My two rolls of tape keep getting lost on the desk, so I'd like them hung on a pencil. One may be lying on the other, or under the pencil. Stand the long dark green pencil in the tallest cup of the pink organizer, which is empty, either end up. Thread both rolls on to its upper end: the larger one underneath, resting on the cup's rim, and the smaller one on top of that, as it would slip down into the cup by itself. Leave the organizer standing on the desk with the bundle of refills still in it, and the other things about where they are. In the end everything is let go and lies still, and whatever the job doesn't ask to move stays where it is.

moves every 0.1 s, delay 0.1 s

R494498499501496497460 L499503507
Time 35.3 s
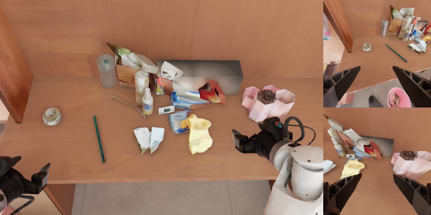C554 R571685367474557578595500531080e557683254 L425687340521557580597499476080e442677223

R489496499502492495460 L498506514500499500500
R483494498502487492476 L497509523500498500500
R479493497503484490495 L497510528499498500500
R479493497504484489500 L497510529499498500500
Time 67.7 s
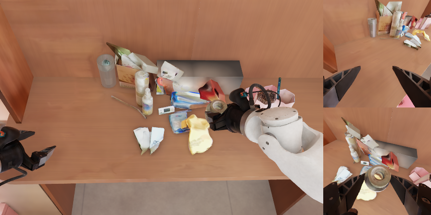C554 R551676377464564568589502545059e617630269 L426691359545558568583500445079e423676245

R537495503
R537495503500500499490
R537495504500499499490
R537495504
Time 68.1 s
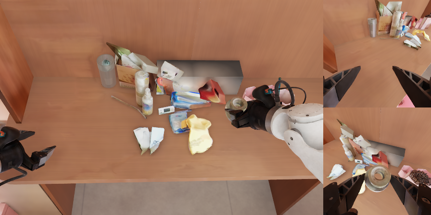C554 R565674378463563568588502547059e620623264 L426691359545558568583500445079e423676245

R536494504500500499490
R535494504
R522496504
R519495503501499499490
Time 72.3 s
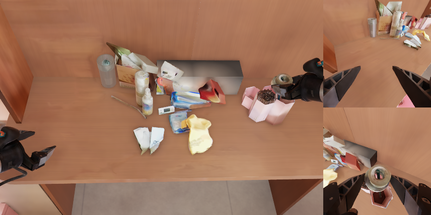C554 R600674400461563567587500550059e613630280 L426691359545558568583500445079e423676245

R509508494
R507508495e500505496
R506508495e500505496
R505511495
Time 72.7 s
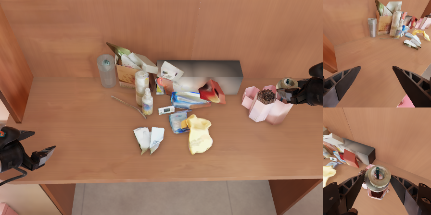C554 R604675398462563567587500549059e614631278 L426691359545558568583500445079e423676245

R503509496
R502507497
R501508497
R502509498
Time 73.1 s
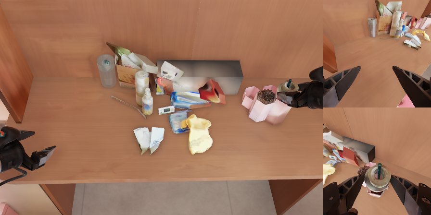C554 R604678397461564567587501550059e614631278 L426691359545558568583500445079e423676245

R502509498
R501507499
R499505499
R499503499
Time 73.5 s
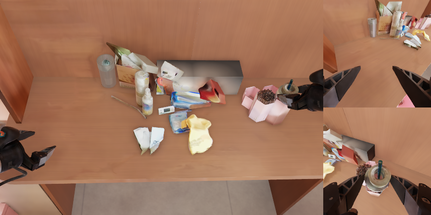C554 R605679397461564567587501550059e614632277 L426691359545558568583500445079e423676245

R500502499
R500502499
R499502499
R499502499
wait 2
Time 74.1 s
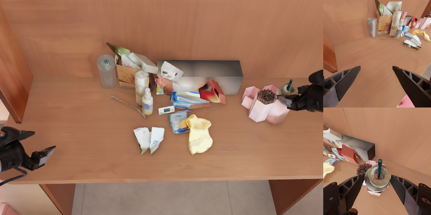C554 R605680397461564567587501550059e614632277 L426691359545558568583500445079e423676245

hold
R501501500
R501502500
R501502500501500499522
R501501500500500499522
R500501500500500500517
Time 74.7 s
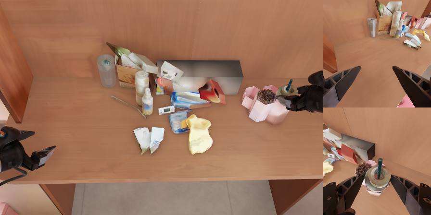C554 R605680397462564567587500550077e614632277 L426691359545558568583500445079e423676245

hold
hold
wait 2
R504490494
R508481488
